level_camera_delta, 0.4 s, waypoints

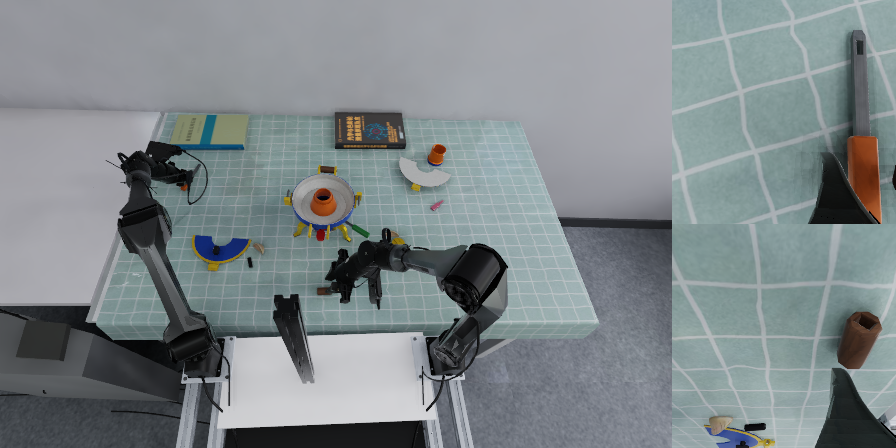R 1 913 366, -50 87 -2, 3 0 -100, 30. L -494 936 744, 12 87 47, 97 0 -26, 34. Camera 968, 1 85 52, 100 -2 0

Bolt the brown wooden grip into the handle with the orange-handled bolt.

R500500500500500500501 L506512502498501500499
